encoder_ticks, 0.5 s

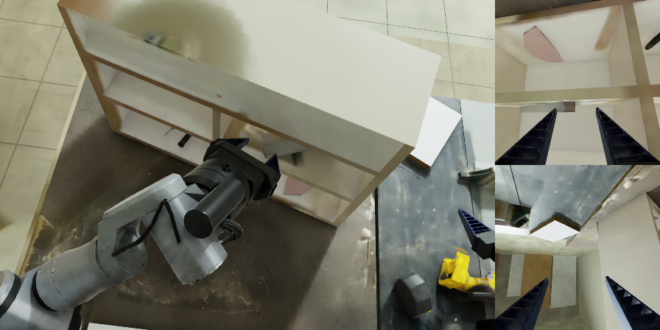R joints -12 -52 -31 -115 -72 76 80, 462 -367 203, 73 27 -63, -34 94 0, 78. L joints -54 31 -29 -111 27 79 -124, 533 10 167, 69 -33 -64, 42 91 0, 55. Camera 195 45 829, 42 -2 -91, 11 -99 8
1913,1453,1693,735,1228,2916,2953,78,1432,2396,1713,787,2361,2947,640,55

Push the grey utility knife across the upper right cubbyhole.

1913,1453,1693,735,1228,2916,2953,78,1423,2381,1710,807,2326,2964,611,56
